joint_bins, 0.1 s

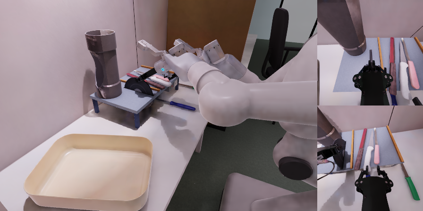R joints 35 1 -22 -97 69 60 -79, 590 -131 151, 77 -11 -63, -17 -98 -3, 33. L joints -81 6 81 -56 -104 26 51, 711 11 167, 82 -4 -58, -5 -100 0, 6. Camera 257 703 541, 38 -76 -54, -89 -45 0

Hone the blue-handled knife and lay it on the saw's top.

120 129 125 121 127 128 128 143 128 128 128 128 128 128 128 0
